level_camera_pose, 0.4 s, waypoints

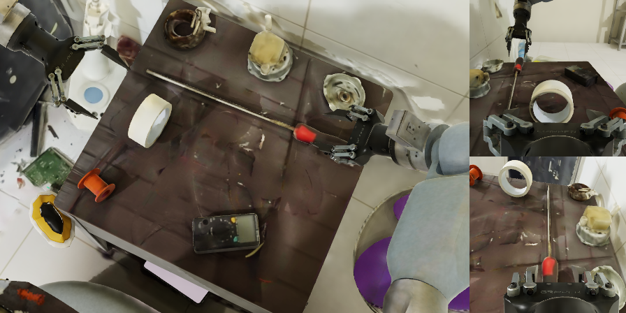R 151 1138 420, -62 69 38, 41 -14 90, 54. L -207 1113 476, 81 38 -45, -49 0 -87, 103. Camera 1203, 0 95 31, 100 0 0
R538784355438569538541486590054 L448778369581538455451500413103

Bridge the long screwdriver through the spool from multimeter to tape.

R538785355438569538541486590054 L460788362577542452447500415103
